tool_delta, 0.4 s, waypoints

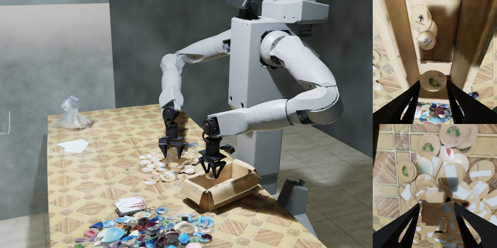R -67 828 1819, 2 98 -21, -92 10 38, 69. L 105 775 1531, 0 100 2, 59 1 -81, 53. Camera 894, 0 34 94, 100 0 0

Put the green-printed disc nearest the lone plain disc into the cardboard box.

R499498517500501500501 L491502541499500500490
